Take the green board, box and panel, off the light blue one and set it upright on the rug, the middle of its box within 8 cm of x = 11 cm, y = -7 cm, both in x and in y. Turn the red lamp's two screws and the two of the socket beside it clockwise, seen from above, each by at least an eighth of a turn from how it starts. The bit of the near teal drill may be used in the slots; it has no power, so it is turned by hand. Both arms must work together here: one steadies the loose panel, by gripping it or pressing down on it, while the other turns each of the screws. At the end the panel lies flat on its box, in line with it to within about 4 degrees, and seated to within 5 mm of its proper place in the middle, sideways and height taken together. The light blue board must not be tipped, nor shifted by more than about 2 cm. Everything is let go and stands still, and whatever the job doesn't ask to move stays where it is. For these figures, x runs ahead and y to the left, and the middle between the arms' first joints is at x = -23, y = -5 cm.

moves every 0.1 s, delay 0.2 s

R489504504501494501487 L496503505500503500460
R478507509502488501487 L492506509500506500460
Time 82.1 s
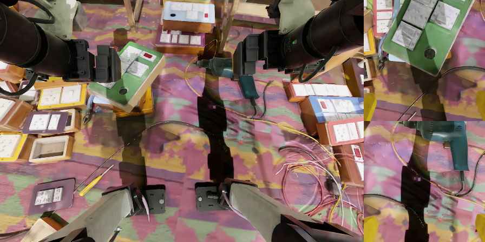C567 R544564312498587549600499506095 L450566307500588548600500500094

R466511513502485502492 L488510515500508500460
R458511516503484502500 L486511520501509500468
R457511518503485502500 L487511522502510500478
R457512519503486503500 L488510522503510499493
R459513520503488503500 L488510522503511499500
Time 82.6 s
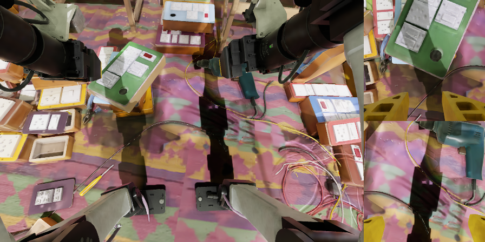C567 R532568316489586549597499523082 L445570311502589546600500495025

R459514520503488503500 L488510522503510499500
R458513521503488503500 L488510523503511499500
R457512521503489503500 L487509523503510500500
R457512521503489504500 L487507523504510500500
R457513520502488504500 L487505524505510500500
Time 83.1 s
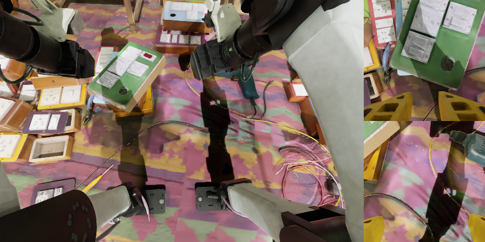C567 R516574322480585548592499540082 L439576318507589545599499486024

R457513519502488504500 L486502525505510500500
R456513519502488504500 L486502525505510500500
R455512518503487503500 L486502524505510500500
R455511518503487503500 L487504523505510500500
R456510519503486504500 L487504522505510500500
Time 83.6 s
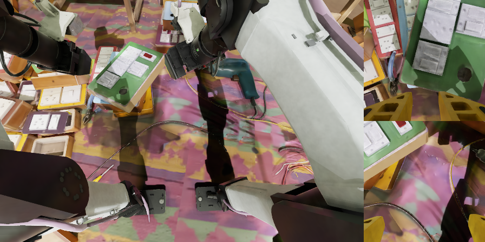C567 R500580329471584545585501553082 L433581325512589544597498477024

R455508519504486504500 L486504523505510500500
R454505520505485504500 L486504523504510499500
R453503520506485504500 L486504523504510499500
R452504520505484504500 L488504521504510499500
R454506520505484504500 L491505517503509499500
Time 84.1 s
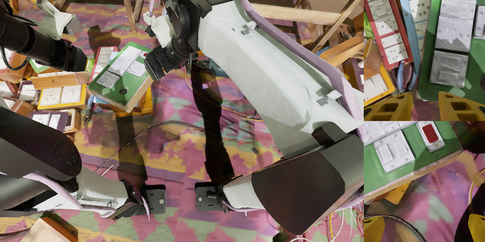C567 R484588335463584540575502566082 L427585333515589544595499469024

R455507519504485504500 L492504515503509498500
R467503513504488504500 L496501510503507498500
R471502511504488504500 L497500508502507498500
R474501509504488504500 L499500506502507498500
R473501510503488504500 L499500507502507498500
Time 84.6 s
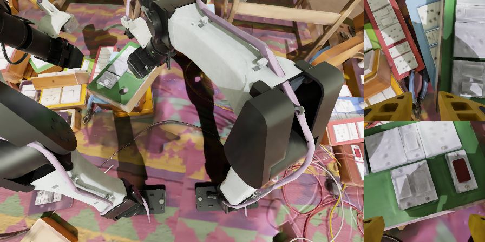C567 R471593341456582536565502576082 L422587338518588544592500461024

R474503508503488503500 L499501505501506497500
R478502505502490503500 L500501503500505497500
R481501504502490503500 L501499502501504497500
R483499504502490503500 L503499501501503497500
R483500504502490503500 L503499500501502497500
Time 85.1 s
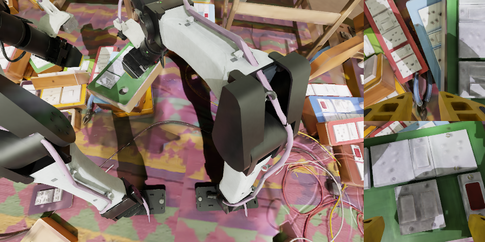C567 R465596344451580533557501582082 L421588340520588544590501456024

R484501503502490503500 L503499500500502497500
R485502502502490502500 L503499500500502497500
R485501502502490502500 L503499501500501497500
R487499501501492503500 L502499501
R489498499501493503500
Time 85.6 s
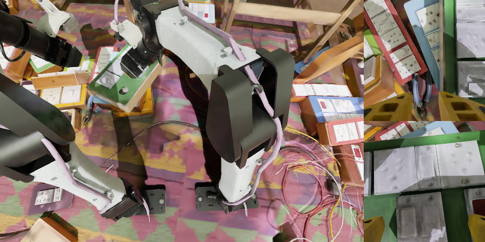C567 R462597346448579531551500586082 L421588340522587544589500455024

R491497498500495502500
R492497499500496502500
R493497499500496502500
R494499498500496502500
R495500498499497501500
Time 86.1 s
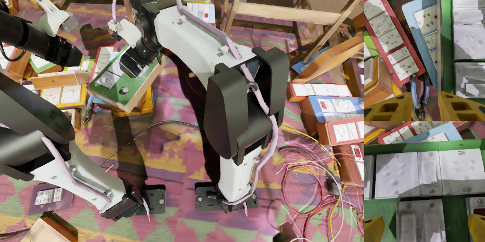C567 R461596347446578530548500588082 L422587340523587543589499455024

R496500498
R498500499
R500501498
R501501498
hold
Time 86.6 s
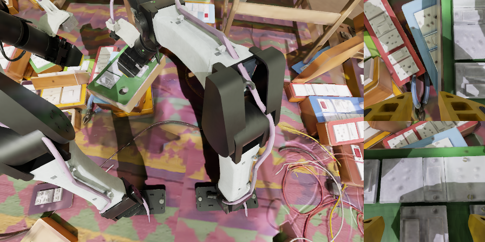C567 R459596346444578528545501589082 L422587340523587543589499455024

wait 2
R501503499
R501506498
R501509498
R501511498
R501506499
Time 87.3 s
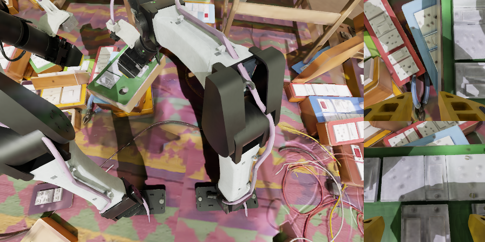C567 R459598346444579527545502589082 L422587340523587543589499455024

R500504500502501501494
R500504501502500501494
R500503500
hold
R501502499
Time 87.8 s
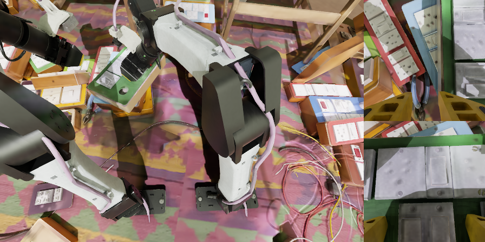C567 R459601346444579527545502589076 L422587340523587543589499455024

R502501498
R502501498
R502501497
R502501497
R502501497
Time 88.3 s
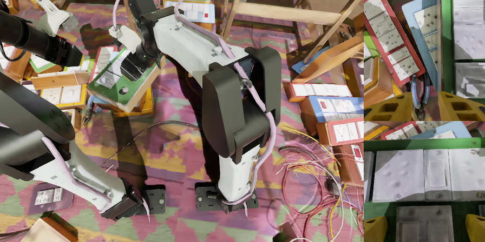C567 R459601346443578528545501589076 L422587340523587543589499455024

R502501497
R502501497
R502501497
R502501498
R502501498
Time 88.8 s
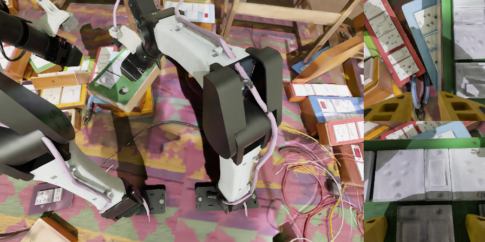C567 R459601346443578528545501589076 L422587340523587543589499455024

R501501498
R501501499
hold
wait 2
R501501500500501500460
R501501500500501500460
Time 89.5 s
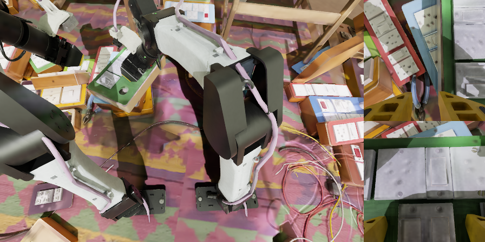C567 R459601345444578528545501589076 L422587340523587543589499455024

R500501500500501500460
R500501500500501500460
R500501500500501500460
R500501500500500500460
R498489502501500501490
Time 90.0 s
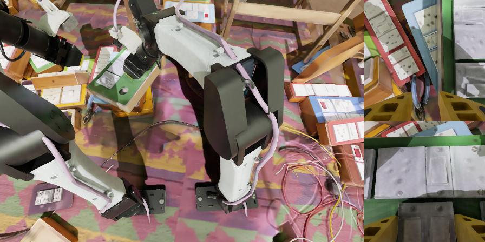C567 R459601345444578528545501589053 L422587340523587543589499455024

R497476503503500502490
R496464504504500503490
R495454506506500504490
R492445510509499507490
R489439514513498509490
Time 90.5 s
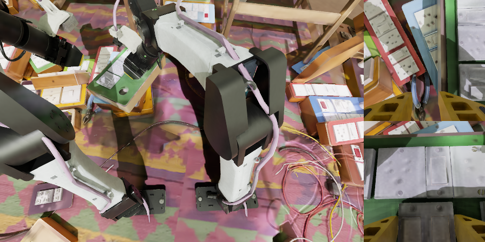C567 R461599343446580525546503589053 L422587340523587543589499455024

R492445513513498509490
R496453510512498508490
R506462504511498507490 L506504505500500500518
R514463500511498507490 L512508510500500500518
R523464495512498507490 L521513517500500500510
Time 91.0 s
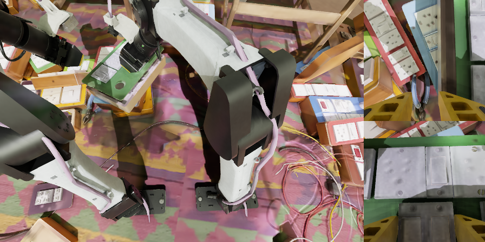C567 R461592343446580525546503589053 L422587340523587544589499455032

R526463496512498508490 L528518520
R519464499513497508490 L526517518
R512467502512496508490 L519513515
R506472503511495507490 L513511512
R505474503510495507490 L511511510
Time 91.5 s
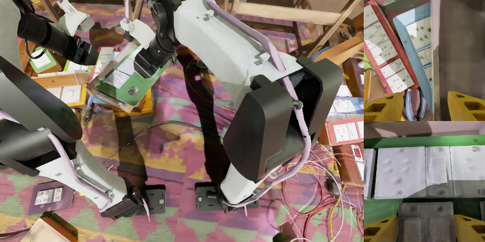C567 R473591337448582525549504587053 L430592347524587544588500453042

R504475504510495507490 L510512508
R503473505511496507490 L511512507
R498470507512496508490 L509511504
R495470508512496508490 L507511503
R494472509511496507490 L507511502
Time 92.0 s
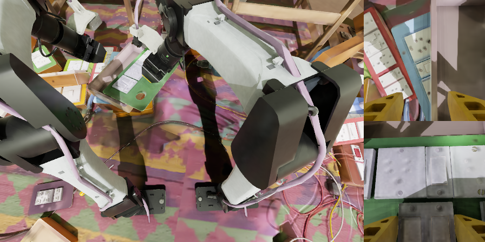C567 R478594334449583523548506587053 L433593351522586545589501455042

R494474510510496507490 L509512503
R494476510510496507490 L511513504
R494476510510496507490 L509512503
R494476511510497507490 L506510501
R493475512510497507490 L504509499
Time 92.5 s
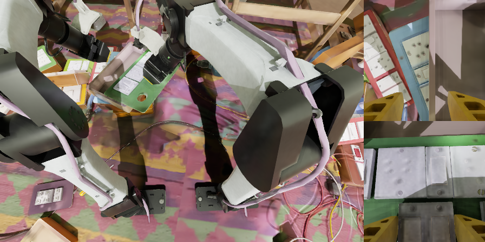C567 R478594333450584522548506588053 L435594353522586545589501455042

R493474512511497507490 L504508499
R493474512511497507490 L504508498
R493474512511497507490 L504508498
R493474512511497507490 L504507498
R493476511510497506490 L502503499
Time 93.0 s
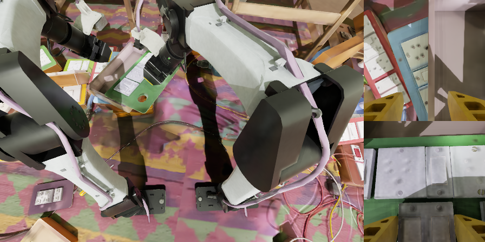C567 R478594333449583521547506588053 L435596353522587544590500456042

R494480510508498505490 L501501500
R495486507505499503490
R498493505503500502490
R500498502
hold
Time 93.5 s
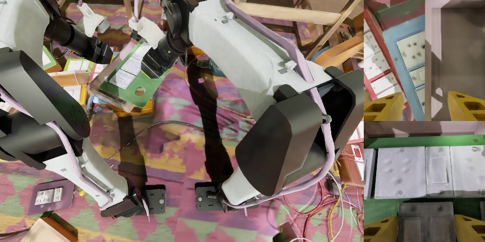C567 R476588336444578527545501589053 L436596352523587544589499455042

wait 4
R501502499
hold
hold
R500502499
R500503499
R500503499
R500503500
R501503500
R500503499
R500503500 L501508500
R500502500 L502516500
L502525500500501500500
L502525501
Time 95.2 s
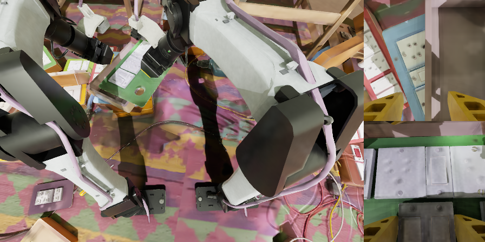C567 R477588336443578527545501589053 L436599352523588542589498455042

L500518504504502501500
L499513505505502502500
L499502506506502502460
L499496506505502502460
L499491505505502501480
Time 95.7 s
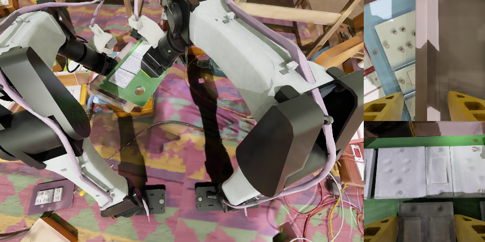C567 R477588336443578527545501589053 L437611351524588540589496455020

L501492502503502500493
L502492502503502500493
L502492502503501499493
R501493500 L502481502503501499493
R501484500 L502470503504501499493
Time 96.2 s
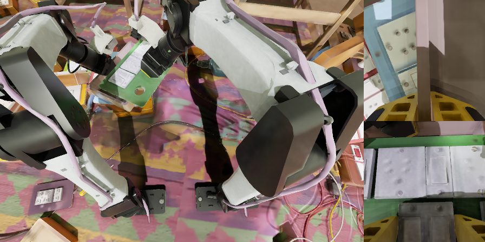C567 R477588336443578527545501589053 L436611352523588541589498454008

R506473498 L507458501505501499493
R511466496 L512450499505501499493
R524475490 L526458490504501499493
R536486483497500499490 L538463483503501499493
R536493480496498499490 L538469480503500499493
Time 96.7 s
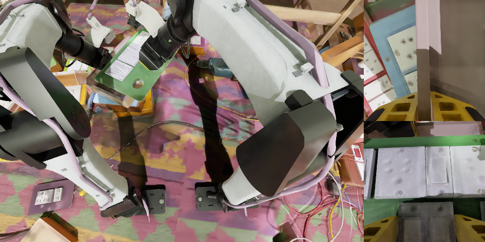C567 R479579337443577531546499589053 L438604353523588542588500453008

R536495475497497500490 L537479478
R534500473497495501490 L534489479501497499493
R536505471497494501490 L535494479501496500493
R526504477497494502490 L525491488503496500493
R525503478498494502490 L526488490505496500493
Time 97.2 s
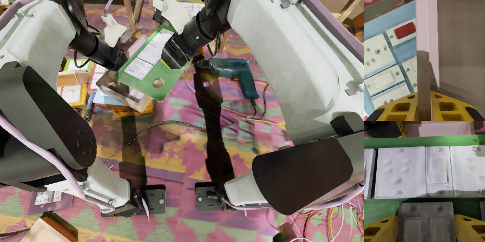C567 R496577332447578532550499587053 L455600344526588540586497450008

R526503476498494503490 L526487491507496500493
R531505472497494503490 L532490486506496501493
R524503476497495503490 L526488491506496501493
R523503476498494503490 L527487492506496500493
R524504475497493504490 L526489492506495500493
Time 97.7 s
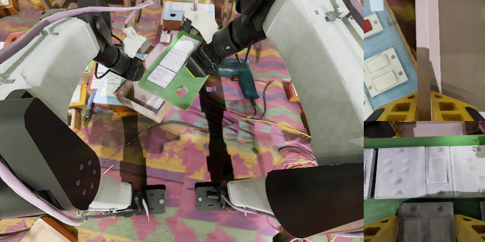C567 R512578327448579533552498586053 L469602337526588539586498449008

R529506471496493505490 L530492488505495500493
R523504475496494504490 L525490491505496500493
R520506474497493505490 L526490493506495499493
R520506472497492505490 L526492493507494499493
R525507470496493506490 L531494489506494499493
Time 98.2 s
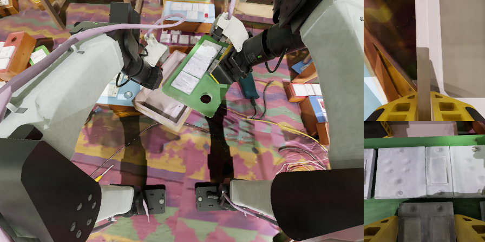C567 R525579323450579534551496586053 L481603331526589539585498448008

R518505474496494506490 L525492493506495499493
R511514475496493507490 L521499497507495499493
R508524476496493508490 L518508499507494499493
R512532476495494508490 L520517497507494499493
R508521482497496507490 L516508501507495498493
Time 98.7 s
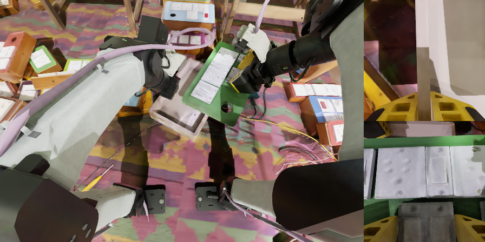C567 R537583317450580533549496587053 L492608325524589538586498449008

R499523488499495507490 L510509508509495497493
R492530491499495507490 L504513514510495497493
R491541491498496508490 L502524514509495498493
R490529492498496508490 L501518513508496498493
R492527496500497507490 L502521515507497498493
